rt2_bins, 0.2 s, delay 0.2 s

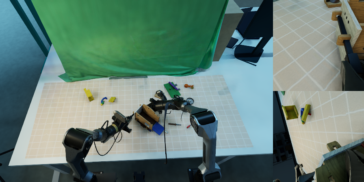R 411 -24 60, 19 84 -51, -19 -47 -86, 0. L 331 89 59, 64 -59 -48, -67 -74 2, 14. Camera -112 33 1027, 56 0 -83, -2 -100 -2

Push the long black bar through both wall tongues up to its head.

0 128 128 128 128 128 128 255 132 125 128 128 128 128 255
